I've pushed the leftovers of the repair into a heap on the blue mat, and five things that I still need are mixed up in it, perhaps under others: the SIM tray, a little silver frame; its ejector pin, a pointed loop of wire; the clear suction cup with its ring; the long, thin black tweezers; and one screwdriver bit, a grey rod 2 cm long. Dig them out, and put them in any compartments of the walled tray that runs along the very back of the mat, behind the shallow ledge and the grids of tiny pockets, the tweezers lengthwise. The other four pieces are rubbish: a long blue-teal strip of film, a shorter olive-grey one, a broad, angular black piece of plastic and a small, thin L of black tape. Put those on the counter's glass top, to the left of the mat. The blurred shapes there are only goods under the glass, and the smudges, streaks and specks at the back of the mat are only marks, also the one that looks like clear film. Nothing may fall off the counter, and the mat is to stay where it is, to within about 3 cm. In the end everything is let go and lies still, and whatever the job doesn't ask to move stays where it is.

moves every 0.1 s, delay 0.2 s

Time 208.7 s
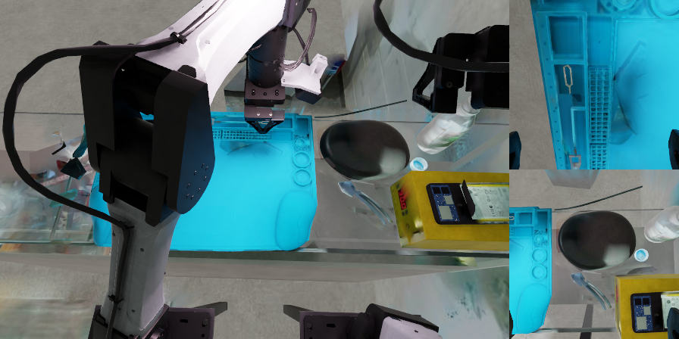C566 R560564300500589546600502496098 L505615332500600500498500400098

L500502502
L500502502
L500502502
L500502502
L500502502
L500502501
L500503501
L499503500
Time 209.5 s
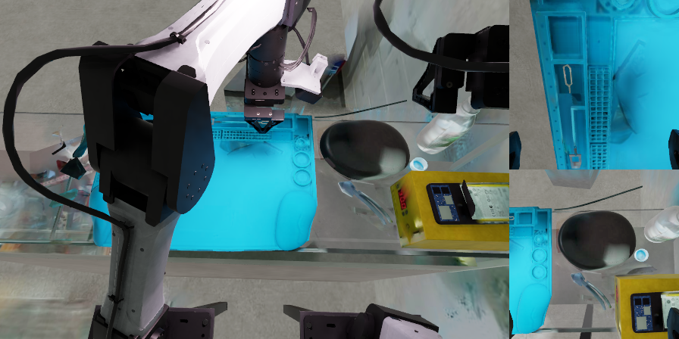C566 R560564300500589546600502496098 L505615332500600500498500400098

L500503500
L500503500
L500503500
L500503500
L500503500
L500503500
L500503500
L500502500
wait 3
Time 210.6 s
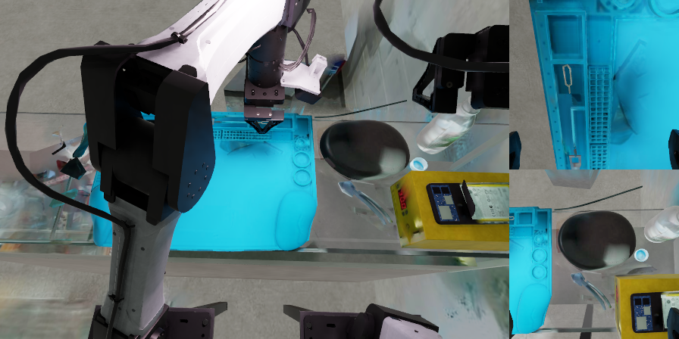C566 R560564300500589546600502496098 L505615332499600499498499400098

done
